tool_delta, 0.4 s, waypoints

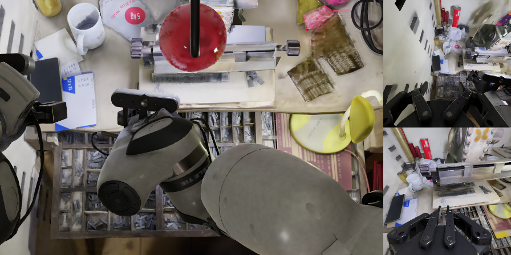R -76 960 367, 10 71 70, 99 0 -13, 20. L -276 763 287, 2 88 47, 100 -3 3, 89. Camera 1153, 0 95 31, 100 0 0

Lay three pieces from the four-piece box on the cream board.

R500502500500499500501 L500500500
